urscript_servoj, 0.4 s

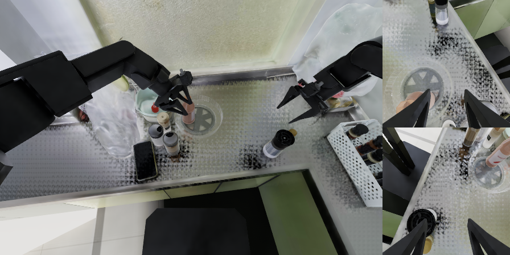R joints -60 51 74 -78 14 73 -35, 510 -264 209, -19 59 -79, 90 43 10, 54. L joints 58 -25 -72 63 35 -69 -17, 547 41 191, -21 -67 -71, -96 30 1, 45. Torso joints 0. Base. Camera 218 25 639, 49 0 -87, 0 -100 0
servoj([-1.0502, 0.8899, 1.2924, -1.3646, 0.2455, 1.2767, -0.6176]) # right
rq_move(117) # right
servoj([1.0066, -0.4324, -1.2586, 1.0933, 0.6187, -1.2042, -0.2893]) # left
rq_move(141) # left
set_torso([0.000])
set_base([0.000, 0.000, 0.0000])

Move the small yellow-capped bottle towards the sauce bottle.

servoj([-1.1811, 0.9013, 1.5628, -1.3432, 0.5229, 1.1628, -0.9034]) # right
rq_move(115) # right
servoj([1.0066, -0.4324, -1.2572, 1.0997, 0.6167, -1.2042, -0.2922]) # left
rq_move(143) # left
set_base([0.000, 0.000, 0.0007])
